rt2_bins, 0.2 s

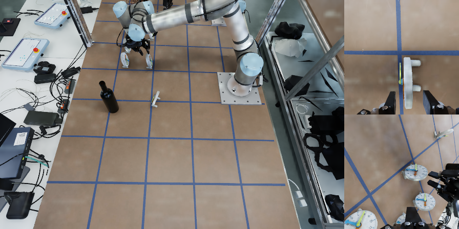R 487 -41 228, 30 64 -70, 30 64 71, 0. L 601 192 107, -32 -1 -95, 95 0 -32, 40. Camera 449 1126 1008, -3 -48 -88, -100 -2 4

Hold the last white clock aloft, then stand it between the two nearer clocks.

0 128 128 128 128 128 128 255 129 128 136 128 128 128 140
